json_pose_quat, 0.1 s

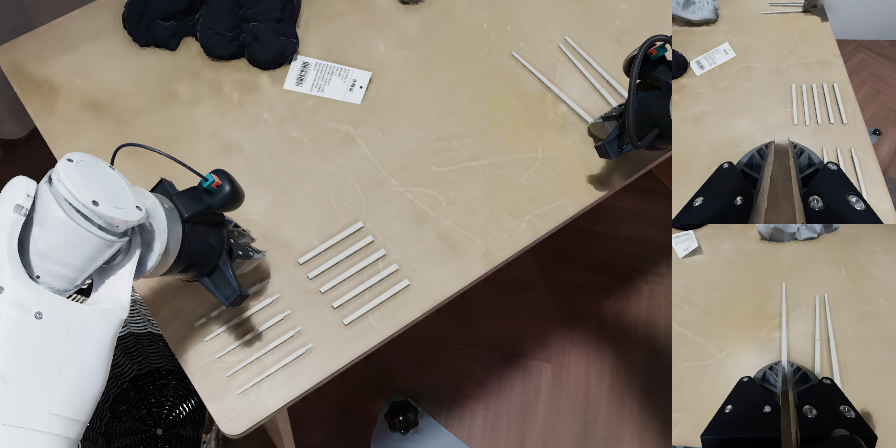R 375 -593 11, 57 6 -82, 10 -100 0, 6. L 446 -148 54, 1 -57 -82, -100 -2 0, 18. Camera 91 -28 820, 38 -25 -89, -54 -84 0
{"right": {"position": [0.375, -0.593, 0.011], "rotation": [0.016, -0.952, -0.047, -0.302], "gripper": 0.006}, "left": {"position": [0.446, -0.148, 0.054], "rotation": [0.211, 0.682, -0.668, 0.212], "gripper": 0.018}}

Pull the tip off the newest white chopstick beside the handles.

{"right": {"position": [0.375, -0.592, 0.014], "rotation": [0.017, -0.952, -0.047, -0.302], "gripper": 0.000}, "left": {"rotation": [0.211, 0.681, -0.668, 0.212]}}
